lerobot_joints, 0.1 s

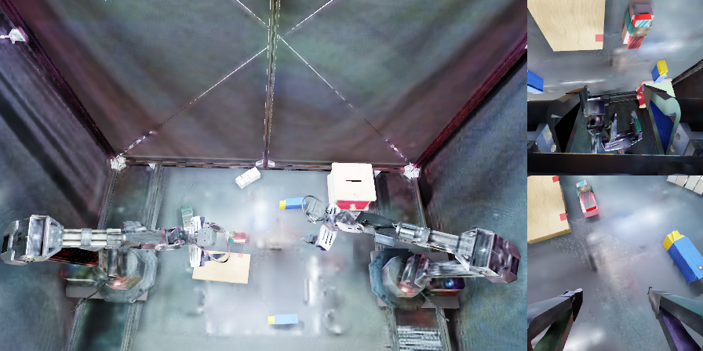R joints -26 -20 46 17 27 -17, 125 -138 147, 15 59 -79, 94 -34 -8, 63. L joints 13 -24 59 -6 6 18, 75 138 140, 14 -74 -66, 99 7 14, 63. Camera -226 22 1221, 45 -1 -89, 2 -100 2
{"right_j1.pos": -26.0, "right_j2.pos": -20.3, "right_j3.pos": 46.3, "right_j4.pos": 16.7, "right_j5.pos": 26.6, "right_j6.pos": -16.7, "right_grip.pos": 100, "left_j1.pos": 13.1, "left_j2.pos": -24.4, "left_j3.pos": 59.0, "left_j4.pos": -6.3, "left_j5.pos": 6.3, "left_j6.pos": 18.2, "left_grip.pos": 100}

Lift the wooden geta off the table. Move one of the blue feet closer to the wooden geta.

{"right_j1.pos": -31.3, "right_j2.pos": -15.1, "right_j3.pos": 40.4, "right_j4.pos": 21.0, "right_j5.pos": 32.3, "right_j6.pos": -26.8, "right_grip.pos": 100, "left_j1.pos": 19.2, "left_j2.pos": -21.9, "left_j3.pos": 51.3, "left_j4.pos": -14.1, "left_j5.pos": 22.2, "left_j6.pos": 28.1, "left_grip.pos": 100}
